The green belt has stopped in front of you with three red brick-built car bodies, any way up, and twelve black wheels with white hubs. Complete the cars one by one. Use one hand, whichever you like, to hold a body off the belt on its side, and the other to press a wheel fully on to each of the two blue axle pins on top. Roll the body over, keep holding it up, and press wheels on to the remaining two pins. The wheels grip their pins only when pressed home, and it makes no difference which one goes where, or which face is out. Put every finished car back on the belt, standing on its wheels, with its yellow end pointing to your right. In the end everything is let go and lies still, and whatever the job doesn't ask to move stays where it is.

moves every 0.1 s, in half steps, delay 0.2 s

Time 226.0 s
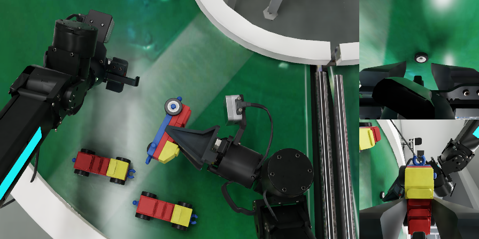C576 R498657286410500544500400500031 L468687327516584552405500530044

L500510508
L502510508
L502506508
L500502508
L500500508
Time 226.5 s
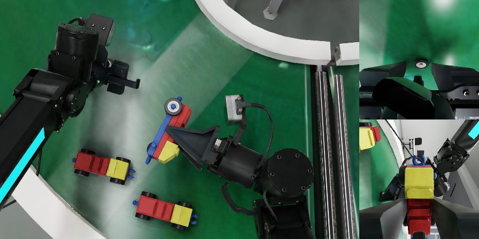C576 R498657286410500544500400500031 L468690327516584552405500530044

L500498508
L502498508504496499469
L502498508504496499469
L500498508504498499481
L498498509504498499487
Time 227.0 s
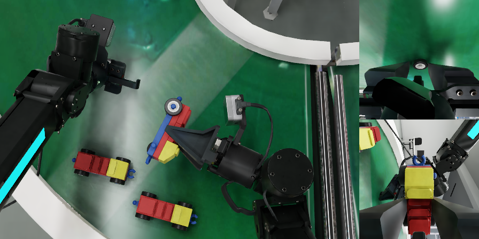C576 R498657286410500544500400500031 L468690327516584552404500529030

L500498508504498499487
L502498508502498500487
L499498506
L499498506
L501498506
L499498506
L499498506
L499498506
L499498506
L499498506
L499498506
L501498504
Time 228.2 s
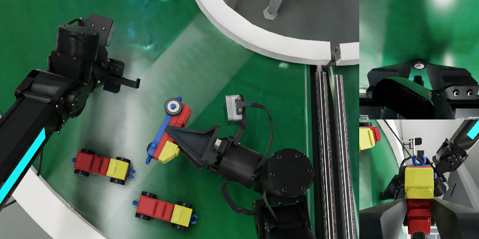C576 R498657286410500544500400500031 L468690327516584553404500529027

hold
hold
hold
hold
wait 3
L500480500
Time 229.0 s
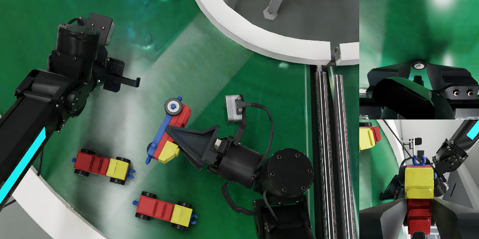C576 R498657286410500544500400500031 L468690328516583553404500528027

L502462500
L512430479500506500490
L519406463502512500490
L528396443500516500490
L535406425498520500490
L542420409494522501490
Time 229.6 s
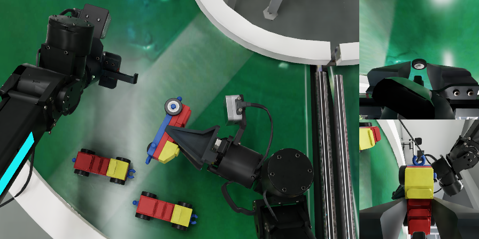C576 R498657286410500544500400500031 L469677325517582554405500530027

L543422407496522499490
L543440417496520499490
L539456426496518501490
L536466431496514501490
L524478450498510500490
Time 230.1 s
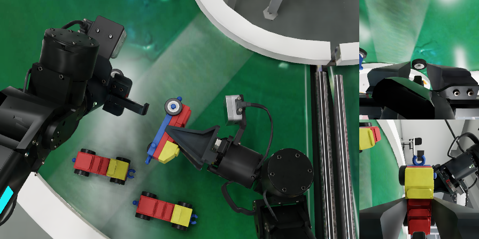C576 R498657286410500544500400500031 L478657307524583551410500543027

L524476452500510500490
L530476442498510500490
L538470430498512500490
L524480452498508498490
L517488457498506498490
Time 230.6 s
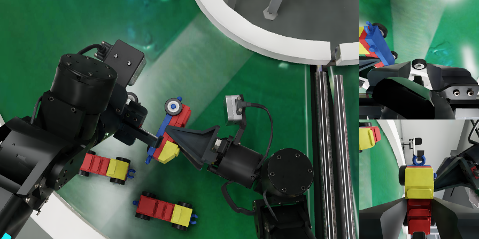C576 R498657286410500544500400500031 L486651295528583548414500551027

L517490455498506500490
L519484455500506500490
L519486463500506500490
L512494469498504500490
L509498474
